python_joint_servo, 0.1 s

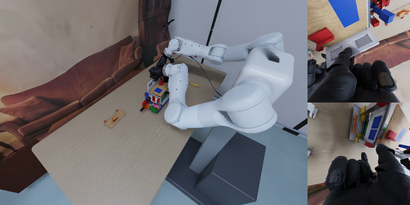R joints -36 -65 54 -49 -25 -6 63, 557 -174 154, -44 73 -53, -73 5 68, 43, tips 1 -124 193, 2 -174 196, -6 -136 119, 4 -135 105, 26 -135 103. L joints 45 -86 -27 -82 88 42 -57, 549 -61 190, 21 -33 -92, 97 22 14, 0, tips 29 146 182, 23 160 180, -2 143 106, 14 142 90, 40 133 86. Camera 75 610 843, 39 -54 -75, -81 -59 0
right.servo_j([-0.629, -1.141, 0.942, -0.853, -0.444, -0.111, 1.096])
right.gripper.move(0.043)
right.move_thumb(0.001, -0.124, 0.193)
right.move_index(0.002, -0.174, 0.196)
right.move_middle(-0.006, -0.136, 0.119)
right.move_ring(0.004, -0.135, 0.105)
right.move_little(0.026, -0.135, 0.103)
left.servo_j([0.789, -1.498, -0.473, -1.423, 1.535, 0.736, -1.001])
left.gripper.move(0.000)
left.move_thumb(0.029, 0.146, 0.182)
left.move_index(0.023, 0.160, 0.180)
left.move_middle(-0.002, 0.143, 0.106)
left.move_ring(0.014, 0.142, 0.090)
left.move_little(0.040, 0.133, 0.086)

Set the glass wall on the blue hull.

right.gripper.move(0.045)
right.move_thumb(0.001, -0.124, 0.192)
left.servo_j([0.794, -1.502, -0.473, -1.415, 1.533, 0.736, -0.989])
left.move_little(0.039, 0.133, 0.086)
